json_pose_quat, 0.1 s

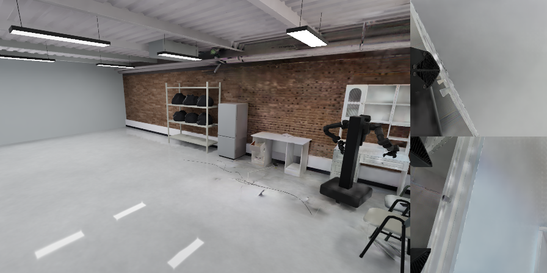R 250 -354 33, 63 38 -68, 52 -85 0, 108. L 151 252 -52, 43 -8 -90, -18 -98 0, 0. Camera -3850 -1352 1109, 53 82 -23, 84 -54 0
{"right": {"position": [0.250, -0.354, 0.033], "rotation": [0.109, -0.882, -0.248, -0.386], "gripper": 0.108}, "left": {"position": [0.151, 0.252, -0.052], "rotation": [0.021, 0.970, -0.087, 0.225], "gripper": 0.000}}

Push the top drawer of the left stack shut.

{"right": {"rotation": [0.109, -0.882, -0.247, -0.386]}, "left": {"position": [0.146, 0.250, -0.050], "rotation": [0.020, 0.970, -0.088, 0.227]}}
